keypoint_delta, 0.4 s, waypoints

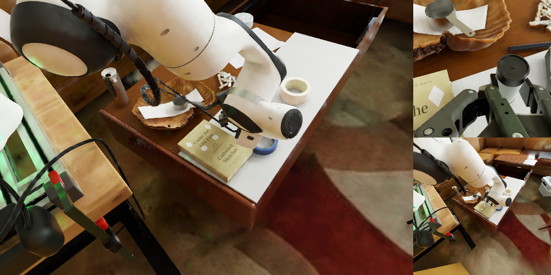R 17 641 617, -40 58 71, 87 0 49, 31. Camera 699, -7 78 62, 100 9 0

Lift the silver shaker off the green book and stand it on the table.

R500516500527499516473499486
